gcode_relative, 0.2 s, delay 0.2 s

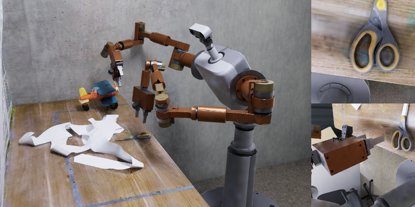R 618 -332 277, 0 85 -53, 0 -53 -85, 83. L 568 -123 122, 15 2 -99, 17 -99 0, 78. Base. Camera 1043 1487 813, -31 -89 -34, -94 33 0

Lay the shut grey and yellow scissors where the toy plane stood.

T1 G91 G1 X0.0 Y0.0 Z0.0 A0.0 B0.0 C0.0 S83.9
T2 G91 G1 X1.5 Y0.1 Z3.8 A-0.1 B-0.4 C0.0 S83.6
